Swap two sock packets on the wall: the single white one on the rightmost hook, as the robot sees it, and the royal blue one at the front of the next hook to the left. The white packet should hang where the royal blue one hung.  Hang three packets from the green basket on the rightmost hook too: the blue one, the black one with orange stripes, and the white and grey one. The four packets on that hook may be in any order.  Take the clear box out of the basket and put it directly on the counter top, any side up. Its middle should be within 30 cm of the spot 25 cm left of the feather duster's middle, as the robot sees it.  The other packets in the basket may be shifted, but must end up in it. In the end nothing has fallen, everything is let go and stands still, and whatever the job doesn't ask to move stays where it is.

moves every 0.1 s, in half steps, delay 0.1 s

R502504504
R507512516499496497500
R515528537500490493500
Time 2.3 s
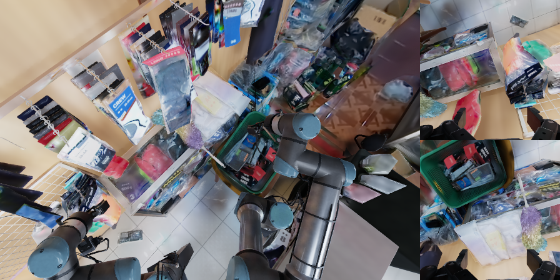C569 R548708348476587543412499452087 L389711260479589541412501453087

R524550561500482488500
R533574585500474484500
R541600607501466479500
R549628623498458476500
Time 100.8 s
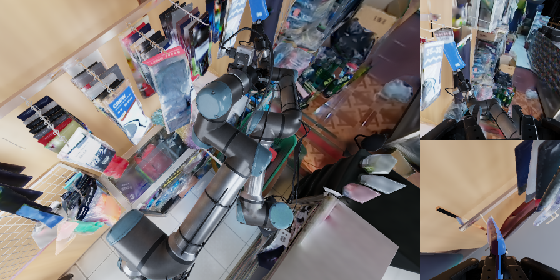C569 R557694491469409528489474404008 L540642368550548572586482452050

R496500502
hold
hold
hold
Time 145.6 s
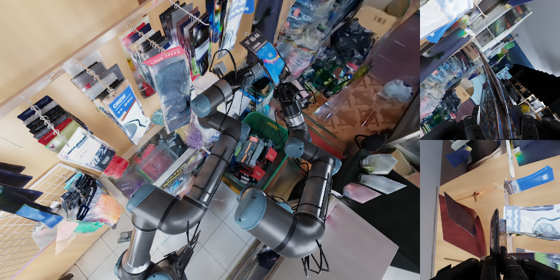C569 R568683391455444570454582535008 L547673396573506568546422457050

L476500481518502516500
L487500490509502508500
L494498494505502503500
L497498498
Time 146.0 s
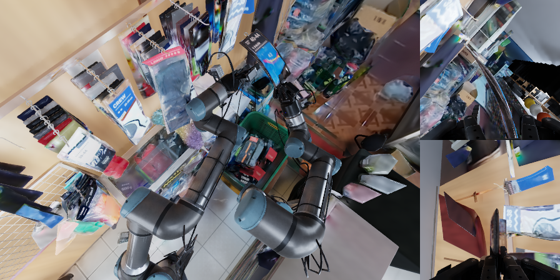C569 R568683391455444570454582535008 L543673394573506568552431450050

hold
hold
hold
hold
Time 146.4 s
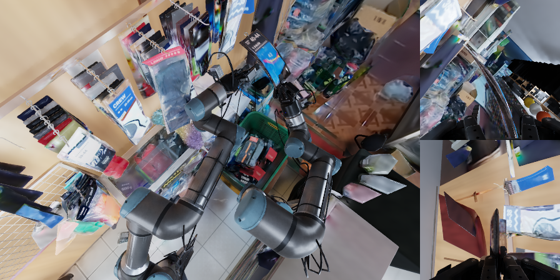C569 R568683391455444570454582535008 L543673393574505567552431449050

R503494507
R513478522506502501491
R525454548512502503491
R540432580521504508491
R554410612529504510491
R563396643537506516491
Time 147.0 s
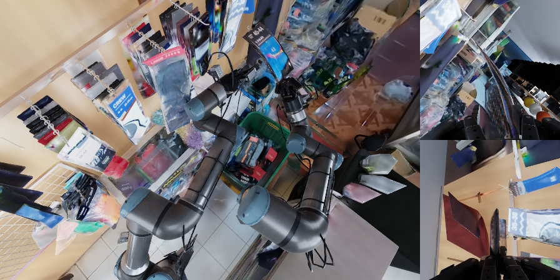C569 R570680394456442568454580538008 L543672393574505567552431449050

R567394671541508520491
R565404694547508526491
R559426711550510530491
R548454721551510536491
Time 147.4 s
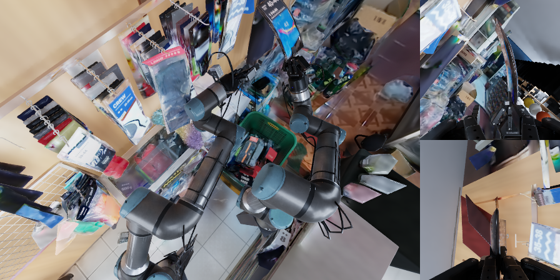C569 R578667412462429559450570552008 L543672393574505567552431449050

R533488723550508537491
R517526716548508541491
R499560703544506543491
R484590684540506545491
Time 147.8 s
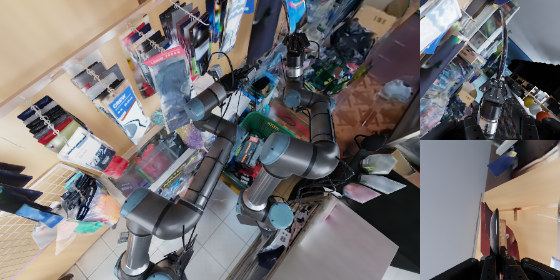C569 R584661441477412541443546568008 L543672393574505567552431449050

R473612661536504545491
R465624635531504542491
R461626607524502538491
R462614582519502530491
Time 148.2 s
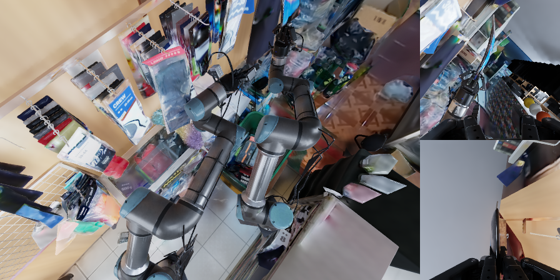C569 R582672462495404527439524575008 L543672393574505567552431449050

R470590557513500522491
R478562536508500514491
R488538521504500509491
R491522511
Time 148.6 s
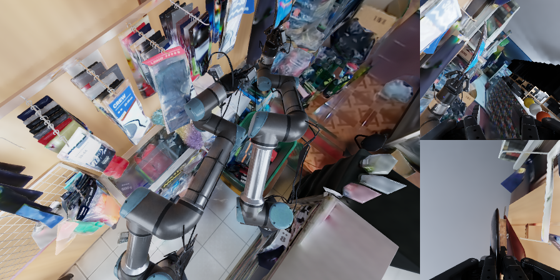C569 R579683470505402520437512577008 L543672393574505567552431449050

R494512506
R495508504
R496506502
R498504503
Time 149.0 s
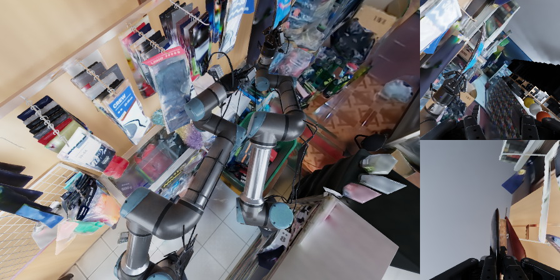C569 R578685470507402520437511577008 L543672393574505567552431449050

R499504502
hold
hold
hold
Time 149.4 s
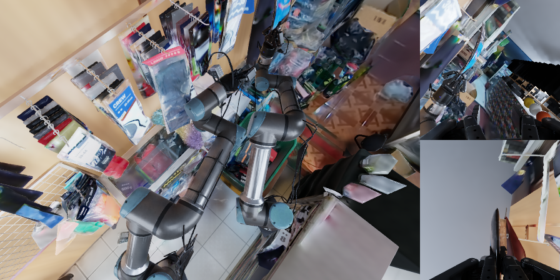C569 R578685471507402520437511577008 L543672393574505567552431449050

hold
R490502505
R481506512
R475506515
R470510519
R469512524
R476510520
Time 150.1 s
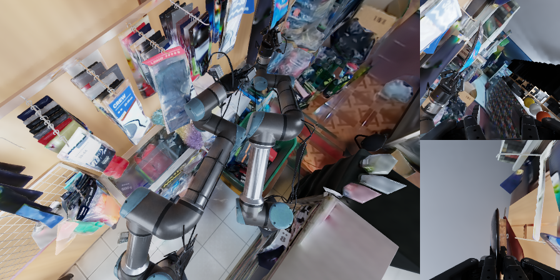C569 R575686472507402520437511577009 L543673393574505567552431449050

R477512519
R480512518
R481512516
R481514516
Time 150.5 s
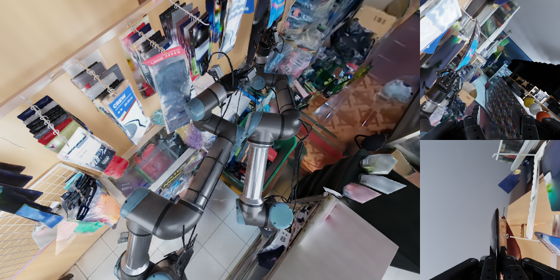C569 R572688475507402520437511577009 L543672393574505567552431449050

R481514516
R481514516
R481514516
R480514518
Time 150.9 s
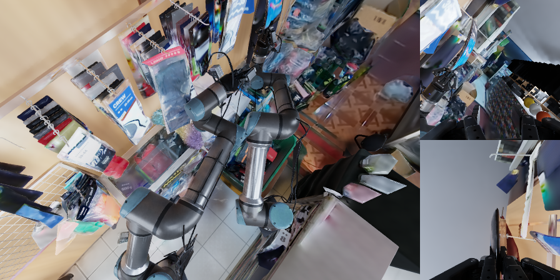C569 R570689476507402520437511577009 L543672393574505567552431449050

R478512522
R474510524
R478506522
R475504522
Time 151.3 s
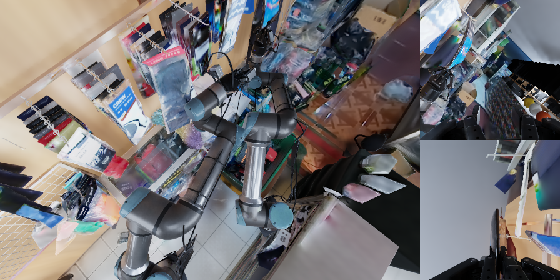C569 R567691479507402520437511577009 L543672393574505567552431449050

R476502520
R476502520
R479500520
R479500520
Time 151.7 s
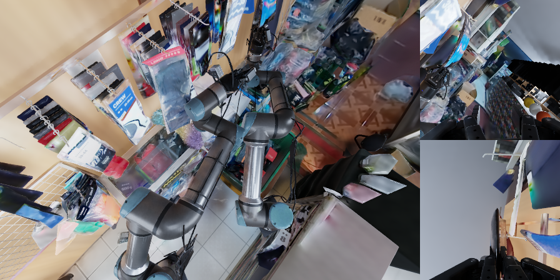C569 R564691481507402520437511577009 L543672393574505567552431449050

R481500519
R482500517
R483500516
R485500514
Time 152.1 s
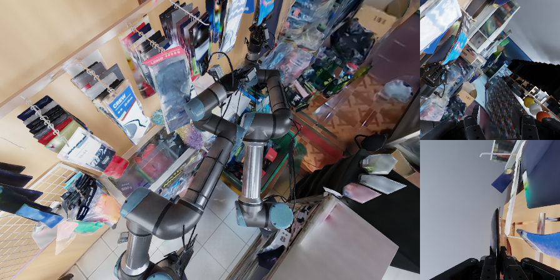C569 R562691484507402520437511577009 L543672393574505567552431449050

R486500512
R489500510
R490500508
R490500508
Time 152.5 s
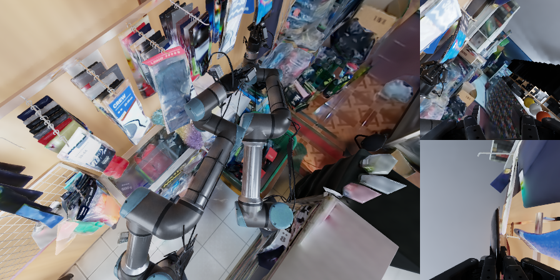C569 R560691485507402520437511577009 L543672393574505567552431449050

R490500508
R491500506
R493500508
R493500508
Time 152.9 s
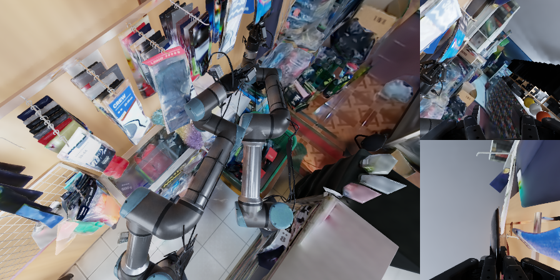C569 R559691486507402520437511577009 L543672393574505567552431449050

R494500506
R494500506
R494502506
R494502506
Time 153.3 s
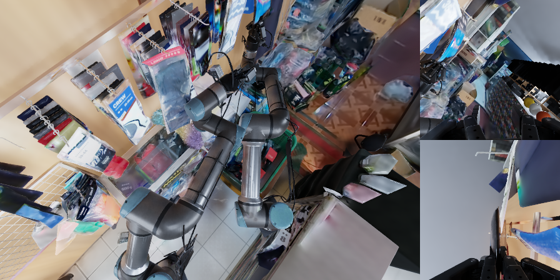C569 R559691487507402520437511577009 L543672393574505567552431449050

R494502506
R494500506
R493500508
R493500508
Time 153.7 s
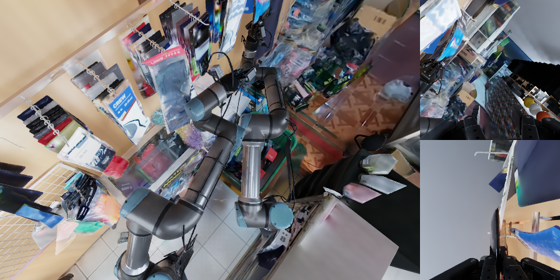C569 R558691487507402520437511577009 L543672393574505567552431449050

R494500506
R496500502
hold
hold
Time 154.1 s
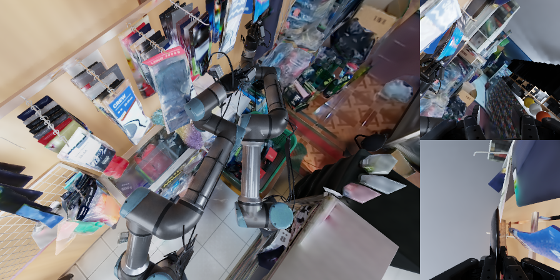C569 R557691488507402520437511577009 L543672393574505567552431449050

hold
R500500500500500500523
R500500500500500500523
R500500500500500500523
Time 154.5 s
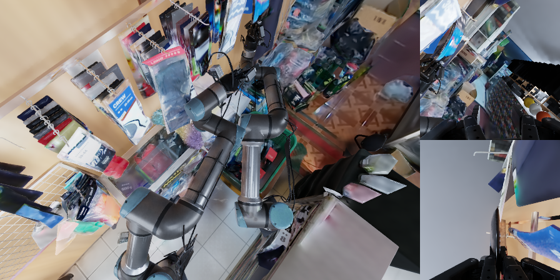C569 R557691488507402520437511577009 L543672393574505567552431449050

R500500500500500500523
R500500500500500500514
hold
hold
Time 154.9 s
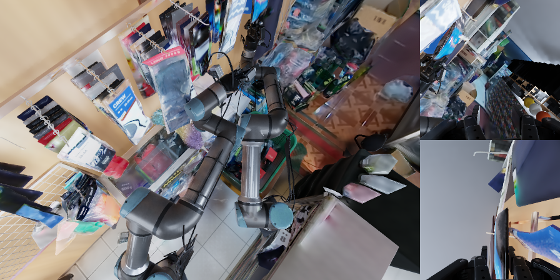C569 R557691488507402520437511577032 L543672393574505567552431449050

R497532498
R487590490
R483620482
R485608486
R488578488
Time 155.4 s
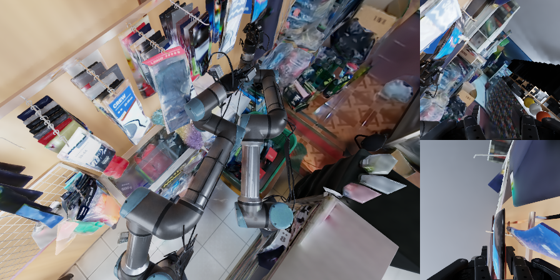C569 R556697487507402520437511577031 L543672393574505567552431449050

R494546491
R498524496
R499512497
R500506500
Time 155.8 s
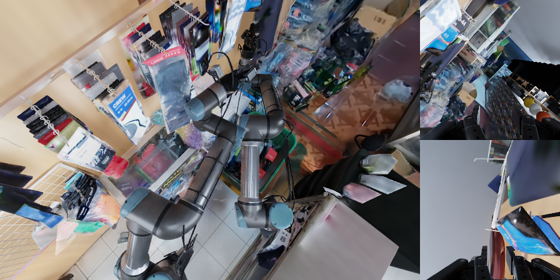C569 R555706486507402520437511577031 L543672393574505567552431449050

hold
hold
hold
hold
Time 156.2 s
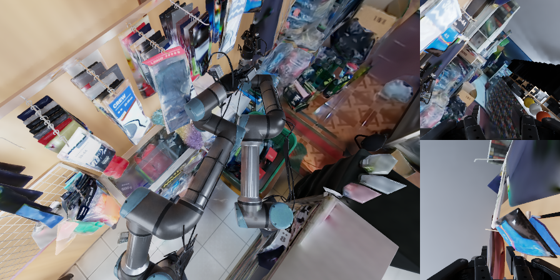C569 R555707486507402520437511577031 L543672393574505567552431449050

hold
hold
hold
hold
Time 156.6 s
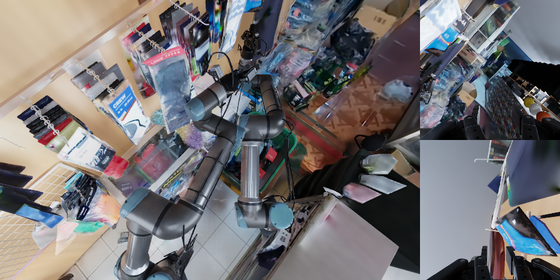C569 R555707486507402520437511577031 L543672393574505567552431449050

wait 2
R501500498
R507502500500496496500
R517504499498492492500
R529508499498486485500
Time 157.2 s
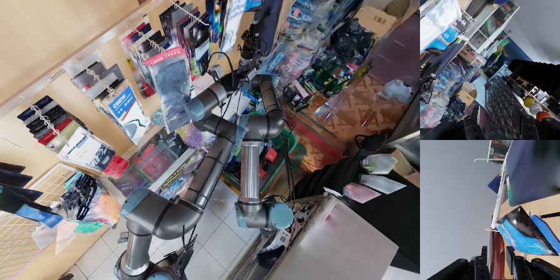C569 R555707486507402520437511576031 L543673393574505567552431449050

R543510495494480480500
R554516493491474473500
R565526490486468468500
R577538486480462464500
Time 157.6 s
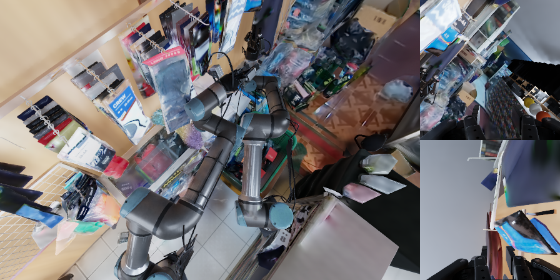C569 R559709486498403523432518571031 L543673393574505567552431449050

R585550479473456463500
R594566473465452462500
R600582462456450461500
R606598449446446462500
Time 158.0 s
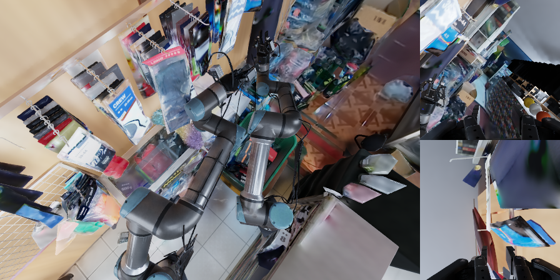C569 R568714485481406529426533558031 L543673393574505567552431449050

R611616436435446465500
R613634421425444469500
R613652402415446474500
R612666385405448480500
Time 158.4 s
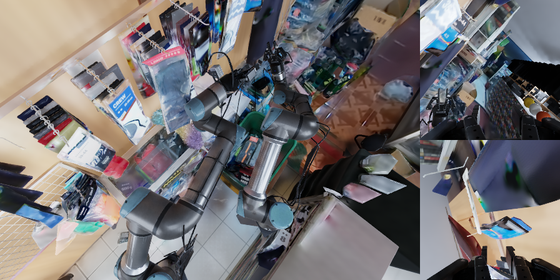C569 R582728478456422545423558526031 L543673393574505567552431449050

R608680364396452486500
R602690344390456492500
R575648372413470497500
R567652358410474502500
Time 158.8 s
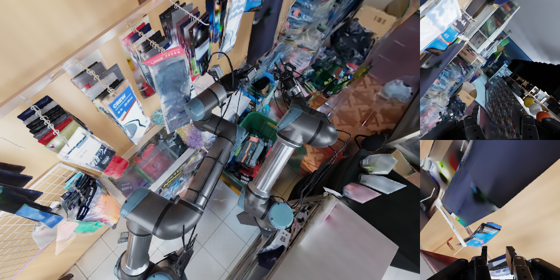C569 R595749463440448561426566484031 L543673393574505567552431449050

R560658342405478506500
R558672315395480511500
R543638348415486509500
R536642332409488515500
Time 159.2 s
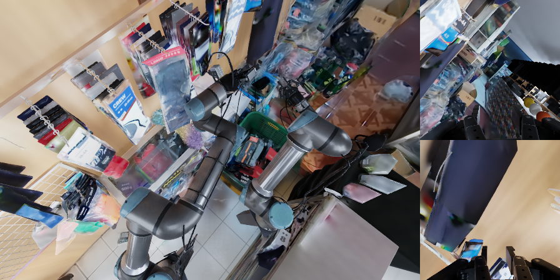C569 R602766448434470569429555456031 L543673393574505567552431449050

R527644317405492517500
R518652296396496521500
R512618334417498517500
R502618323416500519500
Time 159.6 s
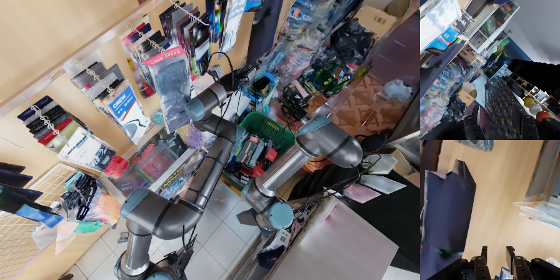C569 R607786424432497573429524434031 L543673393574505567552431449050

R492614320415504521500
R483616308411506523500
R474612300410510525500
R467602304413512524500
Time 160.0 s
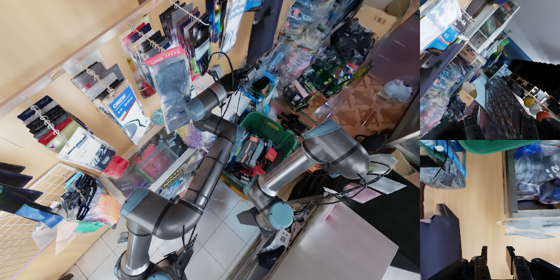C569 R607799405432515572427498431031 L543673393574505567552431449050

R463590318420512524500
R462576339429512520500
R463562365440510518500
R469546393452508513500
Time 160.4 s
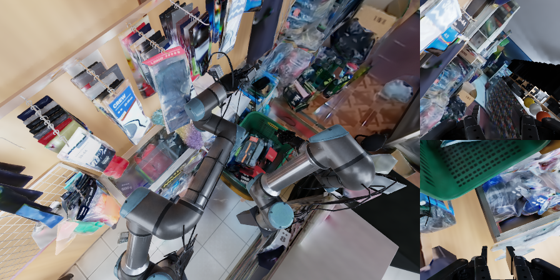C569 R602812380432534565426464443031 L543673393574505567552431449050

R477532423466506510500
R485520451478504505500
R492510471489504503500
R495504485495502501500
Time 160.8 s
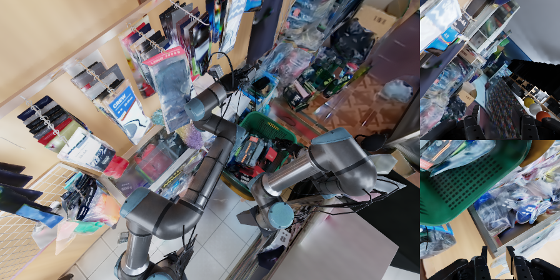C569 R599816370432541561427452451031 L543673393574505567552431449050

R498502492
hold
hold
hold
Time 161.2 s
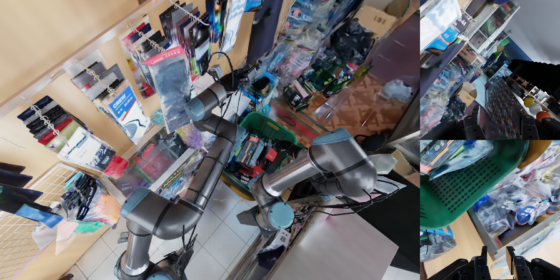C569 R599817368433542561427451453031 L543673393574505567552431449050

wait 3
R501502503498500499500
R502512504494498499500
R503526507488496500500
R505544510482492499500
R508566514473488498500
R512586519465486495500
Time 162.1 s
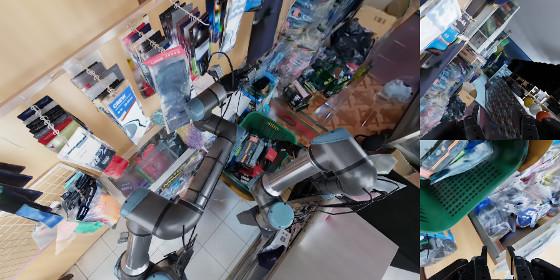C569 R599819369432545558427449454031 L543673393574505567552431449050

R515608525459486491500
R519628530452486487500
R523646540445488483500
R528664547441492478500
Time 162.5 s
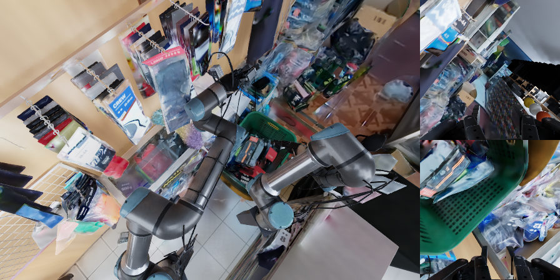C569 R601829371430554548428445457031 L543673393574505567552431449050

R531678556439496473500
R535692566439500465500
R536702576441506459500
R534710586442512453500
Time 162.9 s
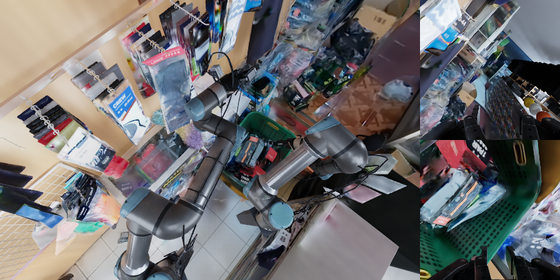C569 R605852378436572528423443471031 L543673393574505567552431449050

R531714596448518447500
R526714604453524443500
R520712610460530438500
R512706615468534436500
